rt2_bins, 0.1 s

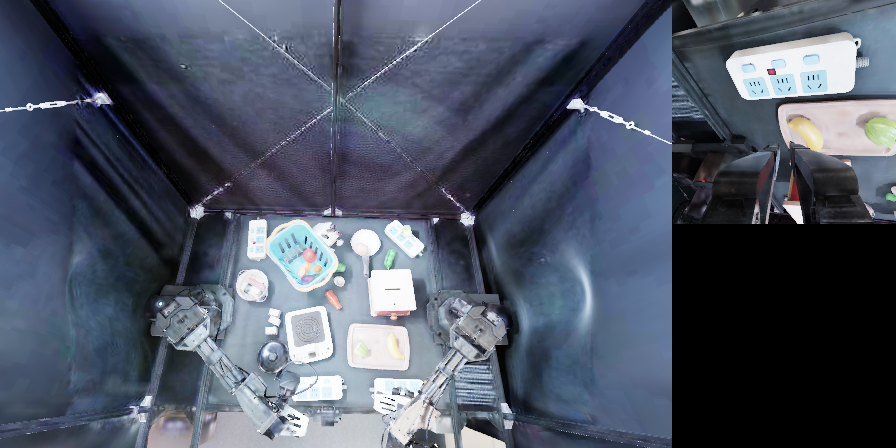R -247 -228 146, 37 -25 -90, 24 96 -17, 6. L -325 121 185, -6 -7 -100, 24 97 -8, 62. Camera -223 3 1253, 44 -1 -90, 2 -100 2

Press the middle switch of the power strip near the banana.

0 124 125 110 128 128 130 255 128 128 128 128 128 128 0
